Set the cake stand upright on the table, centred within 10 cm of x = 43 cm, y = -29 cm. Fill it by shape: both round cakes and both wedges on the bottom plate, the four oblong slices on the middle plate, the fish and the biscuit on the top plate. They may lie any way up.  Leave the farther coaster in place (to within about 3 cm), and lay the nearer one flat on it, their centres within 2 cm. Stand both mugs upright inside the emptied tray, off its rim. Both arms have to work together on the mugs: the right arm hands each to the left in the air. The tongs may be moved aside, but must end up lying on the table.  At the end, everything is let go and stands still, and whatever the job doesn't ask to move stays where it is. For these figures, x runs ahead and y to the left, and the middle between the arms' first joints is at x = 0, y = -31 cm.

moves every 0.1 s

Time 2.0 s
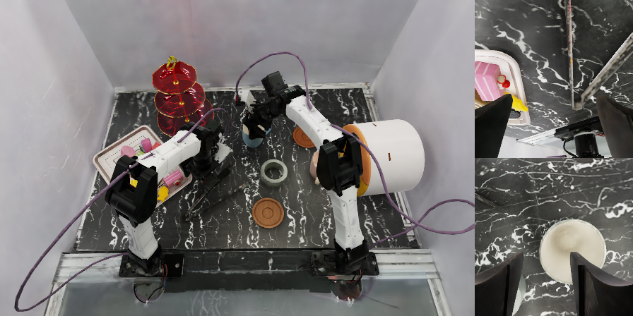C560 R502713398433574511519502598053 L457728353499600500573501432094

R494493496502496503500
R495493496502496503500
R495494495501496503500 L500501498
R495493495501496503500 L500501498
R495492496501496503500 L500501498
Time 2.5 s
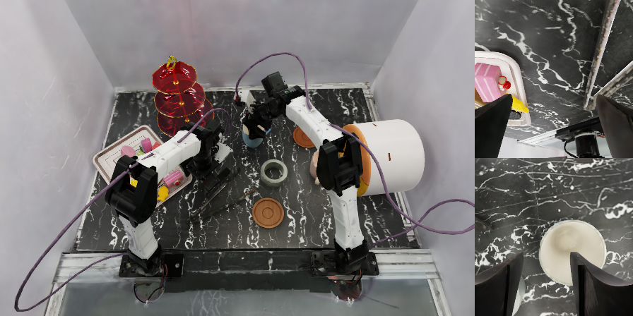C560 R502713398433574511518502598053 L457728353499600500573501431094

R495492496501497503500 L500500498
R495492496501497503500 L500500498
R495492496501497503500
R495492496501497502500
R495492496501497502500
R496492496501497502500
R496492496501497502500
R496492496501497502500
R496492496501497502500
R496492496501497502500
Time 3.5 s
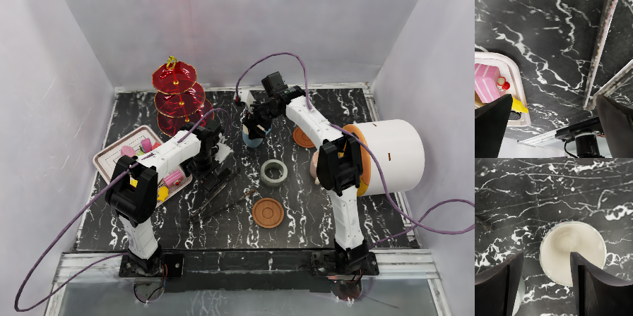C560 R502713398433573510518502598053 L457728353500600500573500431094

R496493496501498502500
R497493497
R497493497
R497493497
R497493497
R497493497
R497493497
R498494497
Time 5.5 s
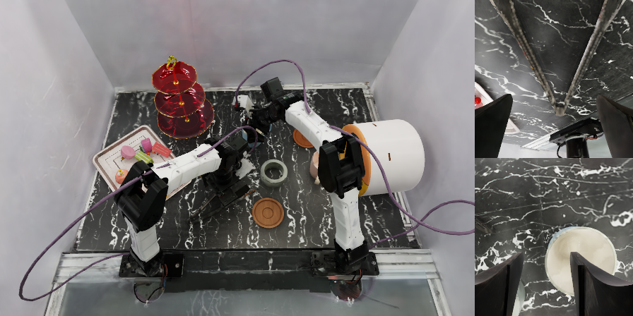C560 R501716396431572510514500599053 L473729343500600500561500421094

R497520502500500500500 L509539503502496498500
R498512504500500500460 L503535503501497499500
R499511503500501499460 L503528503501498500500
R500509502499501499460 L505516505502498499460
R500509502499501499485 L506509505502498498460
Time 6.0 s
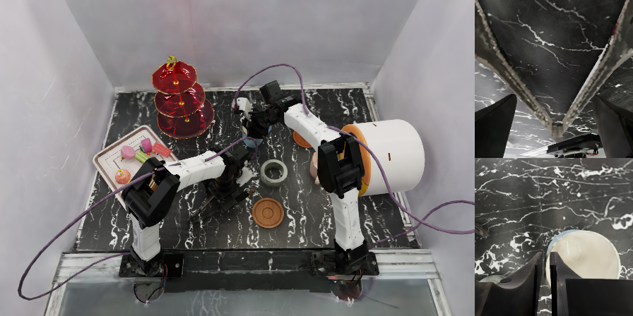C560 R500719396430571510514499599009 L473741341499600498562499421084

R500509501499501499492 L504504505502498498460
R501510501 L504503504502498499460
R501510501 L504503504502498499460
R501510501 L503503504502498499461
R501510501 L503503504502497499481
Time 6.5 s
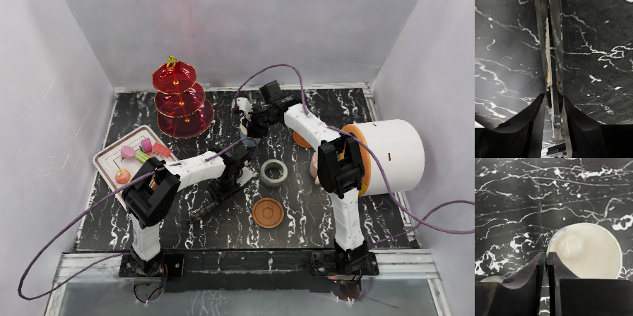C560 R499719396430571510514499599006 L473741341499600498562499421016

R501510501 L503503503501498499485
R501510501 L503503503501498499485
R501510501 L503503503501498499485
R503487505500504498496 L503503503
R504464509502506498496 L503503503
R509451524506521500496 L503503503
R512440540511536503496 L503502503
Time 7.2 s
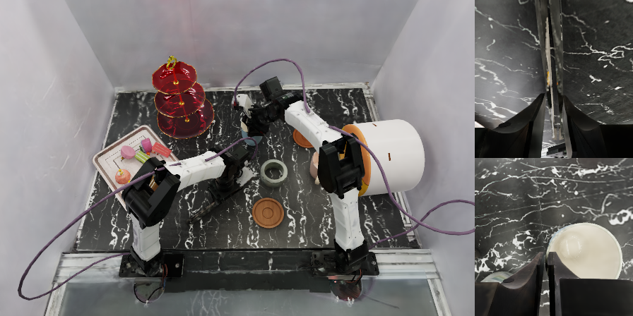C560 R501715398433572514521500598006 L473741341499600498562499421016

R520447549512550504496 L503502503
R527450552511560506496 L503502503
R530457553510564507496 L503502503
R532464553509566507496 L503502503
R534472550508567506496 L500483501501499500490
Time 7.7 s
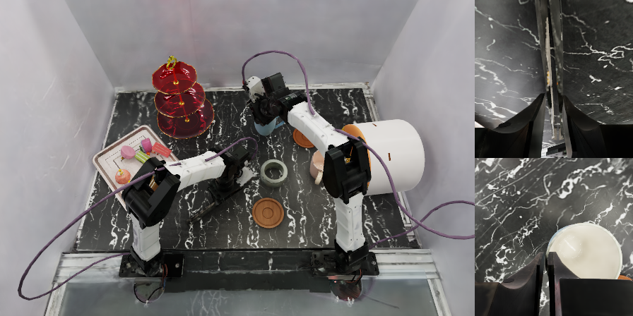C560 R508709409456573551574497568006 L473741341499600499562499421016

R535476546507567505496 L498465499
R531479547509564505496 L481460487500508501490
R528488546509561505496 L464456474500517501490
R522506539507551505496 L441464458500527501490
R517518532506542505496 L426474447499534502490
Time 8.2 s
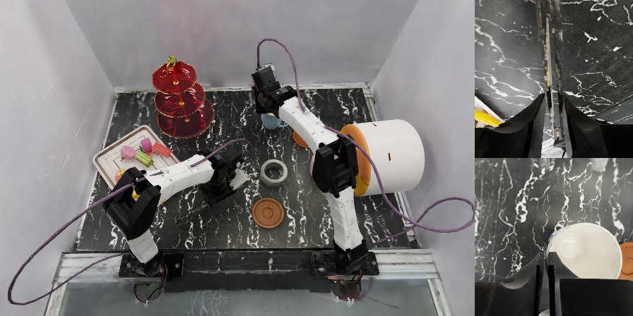C560 R513706421489571570599499516006 L468733337501600500555500417016

R512526523505528503496 L427486449499535502490
R509526518506518502496 L435493457500534502490
R507516514507511500496 L454501473502529500490
R506510512507507499496 L468507483503524499490
R507504511505506498496 L482514493502517500490
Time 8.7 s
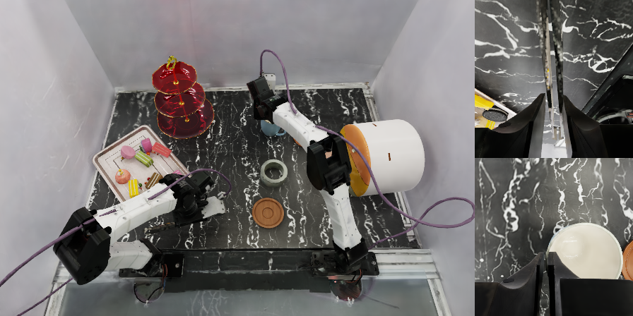C560 R514718424499571570600502499006 L445733320501600500524500403016

R509508507502505498496 L491520499502512500490
R510512504500505498496 L495520500501508500490
R510517502498505497496 L496519499500507501490
R510517502498505497496 L497511499499505501490
R511516502498505497496 L499504501500505501490
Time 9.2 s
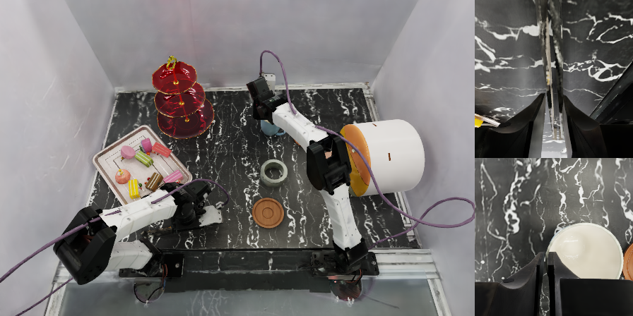C560 R513719424499571571600502499006 L443741318500600499518499402016

R510516502498505497496 L500500502501504500490
R510516502498505497496 L500499502501504500490
R510516501498505497496 L500498502501504500490
R510516502498505497496 L500498502501504500490
R510516501498505497496 L500498502501504500490
R511516502498505497496 L500498502501504500490
R510516502498505497496 L500498502501504500490
R510516502498505497496 L500499502501503500490
R510516501498505497496 L500498502501503500490
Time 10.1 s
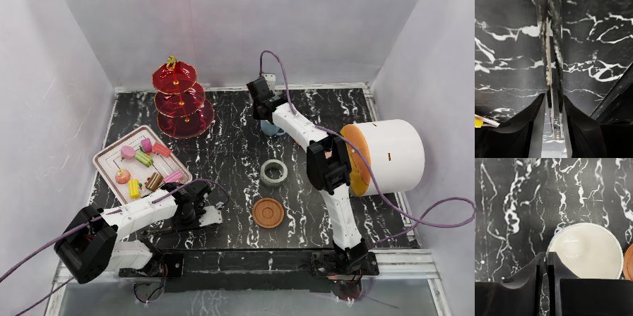C560 R513719424499571571600502499006 L443741318500600499517499402016

R511516502498505497496 L500498502
R511516502498505497496 L500498502
R510516502498505497496 L500498502
R511516502498505497496 L500498502
R510516501498505497496 L500498502
R510516501498505497496 L500498501
R510516501498505497496
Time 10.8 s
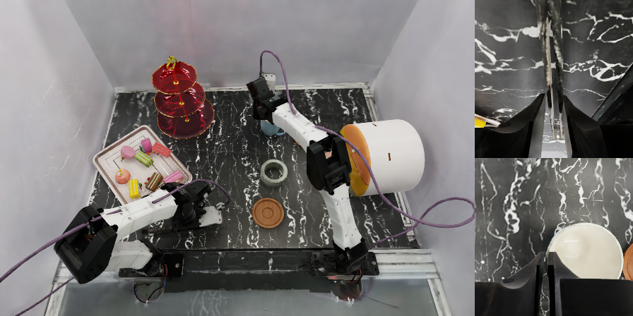C560 R513719424499571571600502499006 L443741319500600499515499401016

R510516502498505497496
R511516502498505497496
R510516501498505497496
R510516501498505497496
R510516501498505497496
R510516502498505497536 L499499500500499500540
R510516502498505497536 L499499500500499500540
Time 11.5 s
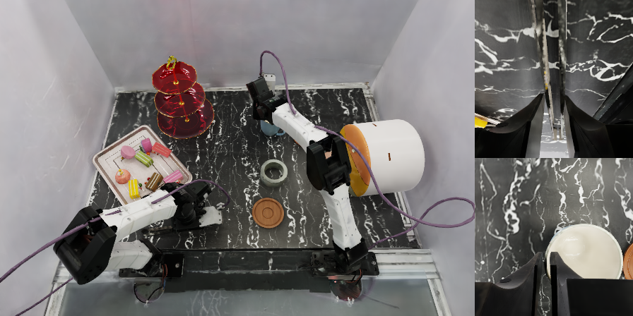C560 R513719424500571570600502498024 L443741319500600500514500401036

R510515501498504497531 L499499500500499500540
R509510503499504497500 L499499499500500500537
R508505503500503498500 L499500499500500500533
R507503504500503498500 L499500499499500500522
R507503504500503498500
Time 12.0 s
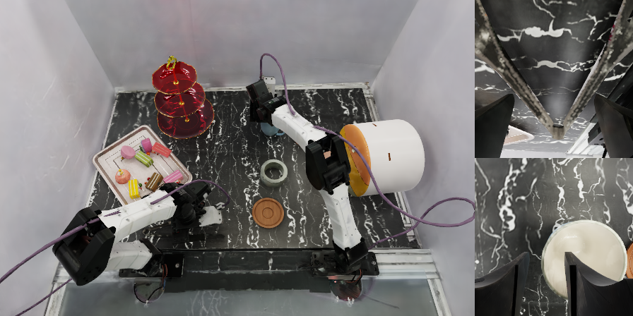C560 R514722423501572569600501498040 L443740319501600500514500401089

R506503504501503498500 L498501499
R506502504501503498500 L499501499
R506503504500503498500 L499501498
R509486502499503497500 L499501498
R511469498497503496500 L499501498
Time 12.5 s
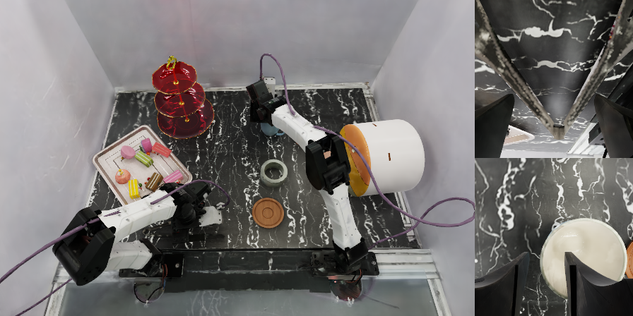C560 R514721422501573568600501498040 L443740319501600500514500401089

R516443499502503497500 L496481496498499502500
R521424501506503498500 L494461493497499503500
R541426491510504498500 L496442503502499499500
R558421483514504497500 L497432512506499496500
R571413472517503497500 L495433534515496490500
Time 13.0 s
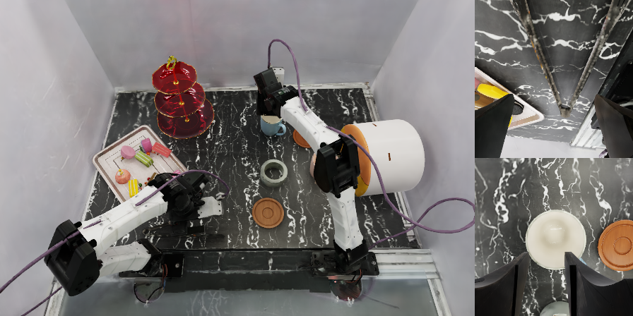C560 R523706418503573569600499496040 L445724324507599508515507401089

R572404472521502498500 L495436554521493484500
R567407474522500499506 L493440569524490481494
R565418472520499498506 L495441576525490479494
R563428470517498497507 L500442581525491477490
R562432469516497497500 L503442585526491476494
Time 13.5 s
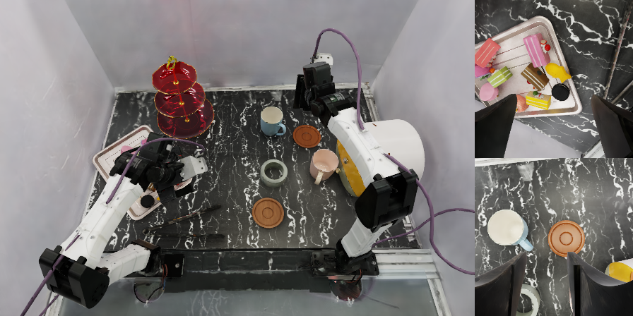C560 R551677405506557582600501492047 L439701347522589539537529412081

R560432467515496497500 L503441587525490474491
R559433465515495497500 L502438588526489472495
R557432465515495496500 L501434589526489470491
R554434464515495496500 L501432589525488468494
R546443469512496495500 L501430589524488467490
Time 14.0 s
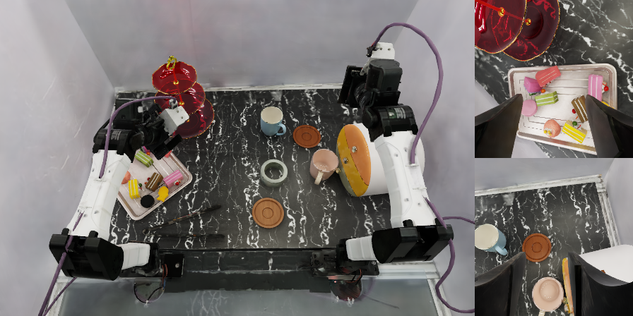C560 R576654392508541591599502490048 L435683377535567565561537429068

R539448473511497495500 L500429588523488465494
R528462485508498495500 L499429587522488464491
R521475493506499496500 L497428586522488462495
R510484497504498497500 L497431584521489462493
R505486499503498497500 L496435581520490461500
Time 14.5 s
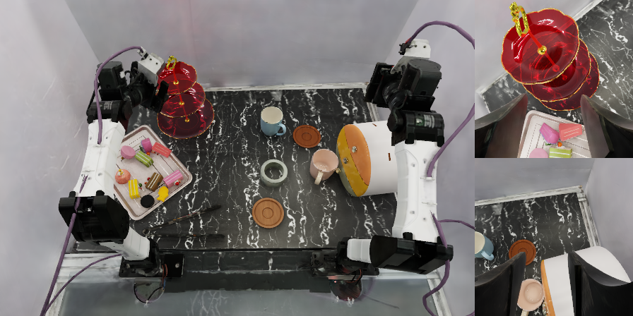C560 R588646388512535593599501487048 L432665407541537583583522449057

R501486499503498497500 L497452571516493465500
R501486499503498497500 L498466562513494469500
R501486499503499497500 L501492542507497479500
R502486500503499497500 L503510528503499487500
R501486500503499497500 L503506515503500493500
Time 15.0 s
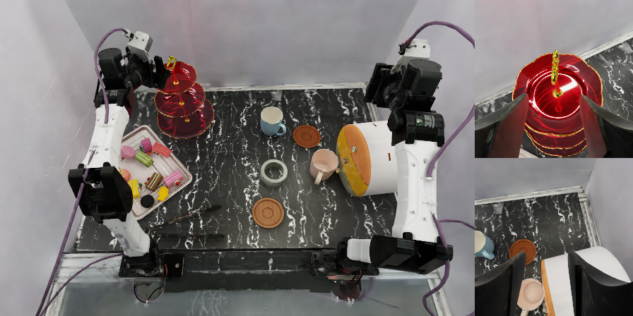C560 R587646388511536593599501488048 L432663425541522588590502457056

R503486499503499497500 L502502509503501495500
R502486500503499497500 L502498507503501496500
R503486499503499497500 L502498507503501497500
R502486500503499498500 L502499506503501497500
R502486500503499498500 L502499506503501498500
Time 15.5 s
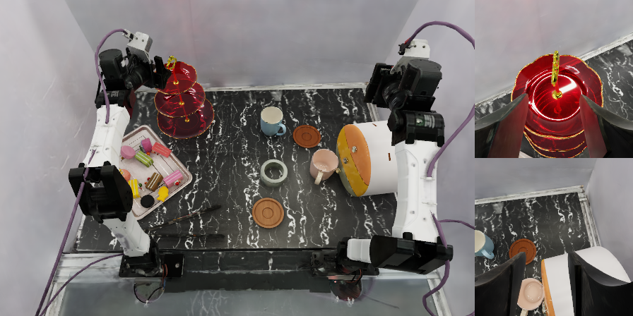C560 R587646387511536593599501488048 L432664425541521589591501457056

R502486500503499498500 L501499506503501498500
R502485500504499498500 L502500506502501498500
R502485500504499498500 L501500506502501498500
R502485500504499497500 L502500506502501498500
R502485500504499497500 L501500506502501498500
R502485500504499497500 L501500506502501498500
R502485500504500497500 L501500506502501498500
R502485500504500497500 L501500506502501498500
R502485500504500497500 L502500506502501498500
R503485500504500498500 L501500506502501498500
R503485500504499498500 L501498504502501498500
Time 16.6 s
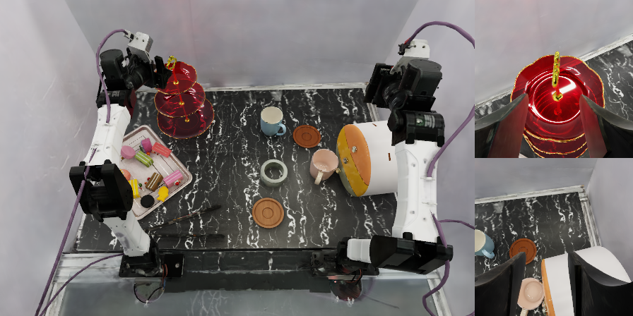C560 R587647387510536593599501489048 L432664426542520588590500457056

R503485500504499498500 L501496502502500498500
R502485500504499498500 L501496502
R501485500504499498500 L501496501
R501485500504499498500 L500497501
R501485500504499498500 L500497501
R501485500504499498500 L500497501
R501485500504499498500 L500498501
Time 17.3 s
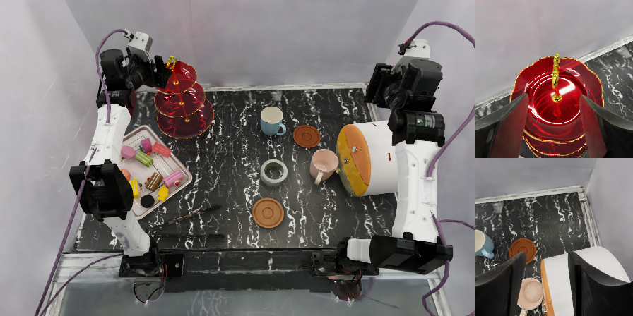C560 R588646387510536593599501489048 L432664427542520589590500457056

R501486500504499498500 L500497501
R501487500503500498500 L500498501
R501492500 L500498501
R500495501 L500498501
R501498501 L500498501
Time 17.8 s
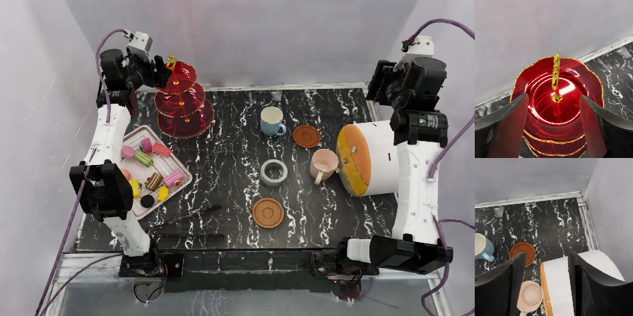C560 R588643387510533594599500489048 L432664427542520589590500457056

L500498501
hold
hold
hold
hold
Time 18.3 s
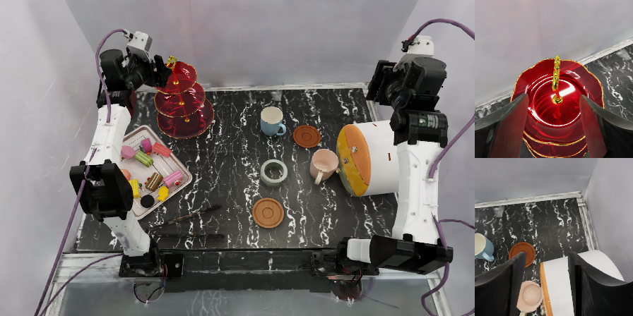C560 R588643387510533594599500489048 L432664427542518589590500457056

hold
L507497508502503500500
L514494517504506501500
L518499527504507501500
L518502532504507501500
L515509527502505501500
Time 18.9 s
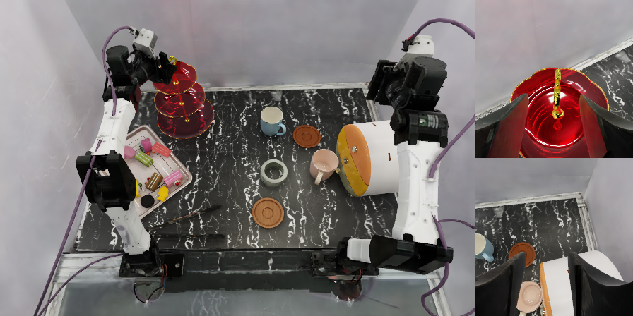C560 R588643387510533594599500489048 L436667435546518587588499453056

L509513522500503501500
L504505513501502501460
L502495508502501501460
L502488503504501501460
L502484502504501501482
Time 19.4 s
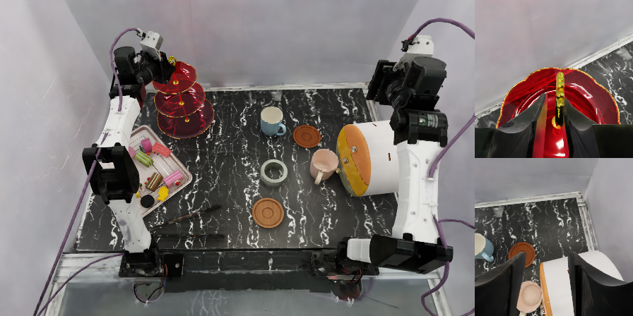C560 R588643387510533594599500489048 L437673439548520585587497452012

L502486502504501501488
L501486502503500501495
L501487502503500501495
L501486502503500501495
L505464498506502501495
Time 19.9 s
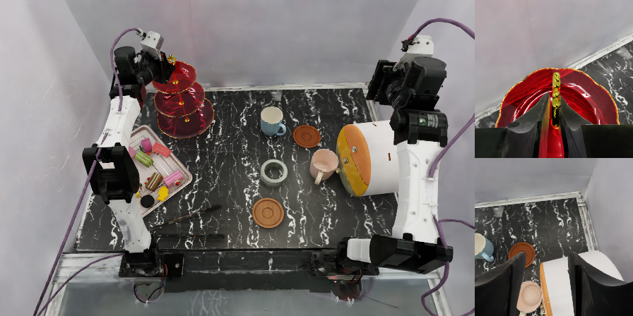C560 R588643387510533594599500489048 L437673439548520585587499451006

L509441495509504501495
L519420482514509501495
L528401469521514501495
L537411459522519501495
L543423449520522501495
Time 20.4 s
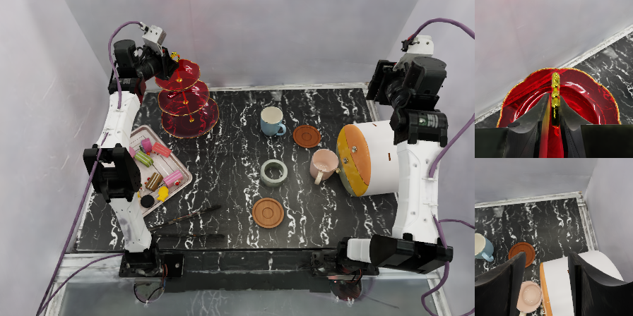C560 R588643387510533594599500489048 L443668436556521580582496443005

L547427442519523502495
L548433438518523502495
L547440441518523502495
L544447442517522501495
L542452443516521501495
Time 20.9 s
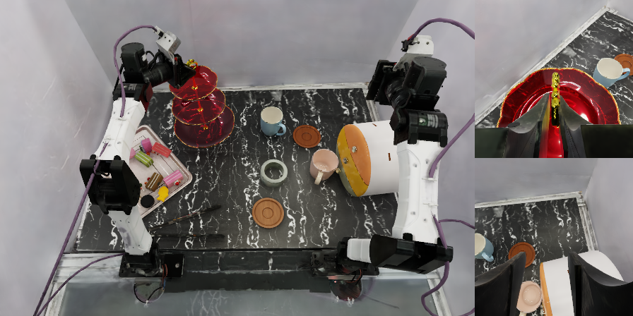C560 R588643387510533594599500489048 L460663420574519565566497425005

L541455444516521501495
L541455444517522500495
L541456443517522500495
L540459444517522499495
L539460446517522499495
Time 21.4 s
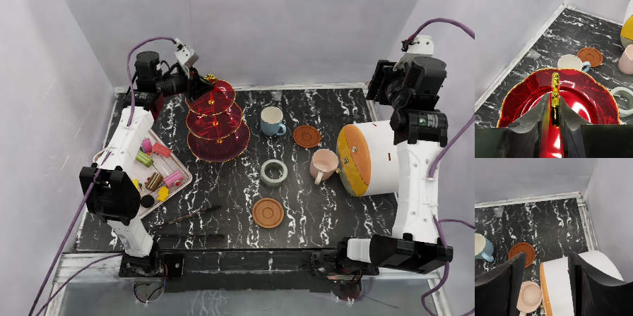C560 R588643387510533594599500489048 L475664405587519546548497412005

L531464455518519498495
L524465464520516498495
L514471475519511497495
L508473483520507497495
L502477491518504497495
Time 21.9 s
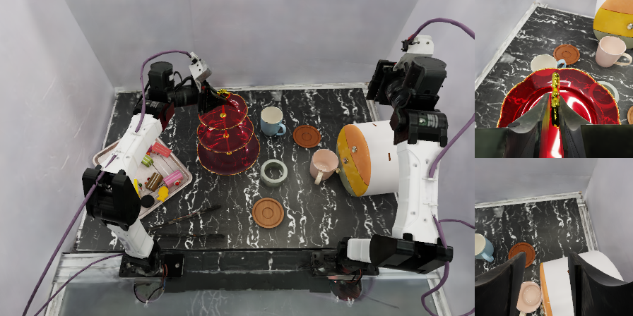C560 R588643388510533594599500489048 L483670397592519534536496407005

L500479495516503497495
L499478496513502498495
L500480496510501498495
L499487495506501500495
L498494495502500500495
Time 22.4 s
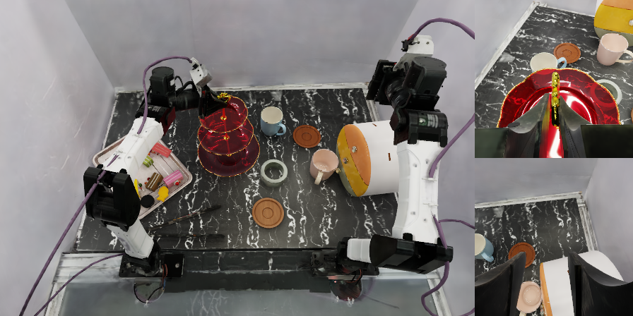C560 R588643388510533594599500489048 L484672397592518534535497406005

L498494496
L498494496
L498494496
L498494496
L498494496
L498493496
L498493496
L498494496
L498494497
L498494497
L498494497
L498494497
L498494497
L498494497
L498494497
L499494497
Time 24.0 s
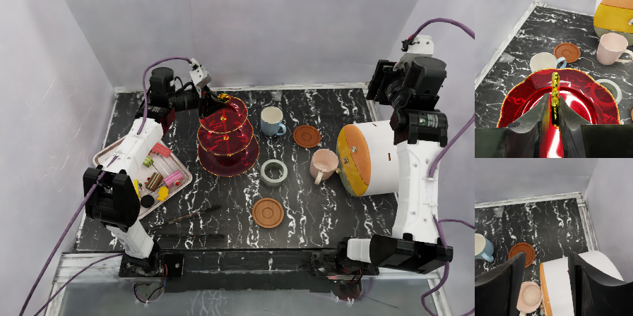C560 R588643388510533594599500489048 L483673396592518534535498406005

L499494498
L499494499
L499494499
L500494499
L500494499
L500493500
L500493500
L500494500
L500494500
L500493500502500500540
L500494500502500500540
